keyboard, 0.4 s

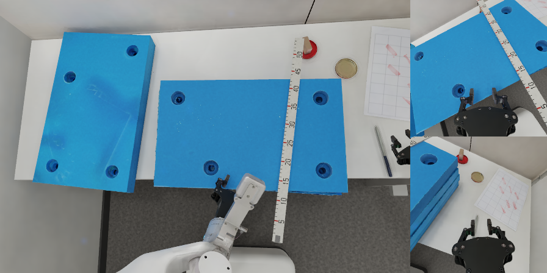R 418 765 135, -14 65 75, 90 -23 37, 29. L -3 717 18, 20 74 64, 89 14 -43, 43. Camera 894, -11 98 19, 99 11 0

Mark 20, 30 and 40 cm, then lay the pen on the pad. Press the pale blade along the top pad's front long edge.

R> d4 f32 s6 k1 e5 j5 x1 L> d45 s12 q7 l3 x1
